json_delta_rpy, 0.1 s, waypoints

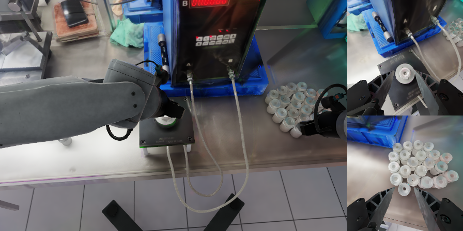R 415 -391 70, 48 11 -87, 21 -98 0, 43. L 440 16 156, 44 -23 -87, -46 -89 1, 46. Camera 102 7 715, 49 -3 -87, -5 -100 0

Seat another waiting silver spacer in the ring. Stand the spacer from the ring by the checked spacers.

{"right": {"position": {"x": 0.1, "y": -0.5, "z": 0.1}, "rotation": {"roll": -0.1, "pitch": 0.0, "yaw": 0.0}, "grip": 0.53}, "left": {"position": {"x": -1.8, "y": -2.8, "z": -0.5}, "rotation": {"roll": -0.1, "pitch": -0.2, "yaw": 0.5}}}
